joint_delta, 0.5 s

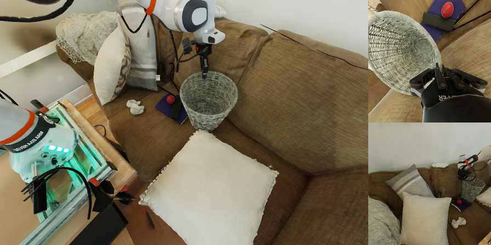R joints -11 61 -3 -71 -10 125 37, 685 -204 224, -16 -15 -97, 69 69 -22, 10. Camera 222 -531 719, 31 39 -87, 65 -75 -10

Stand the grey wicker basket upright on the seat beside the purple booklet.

R502399500436496466499490
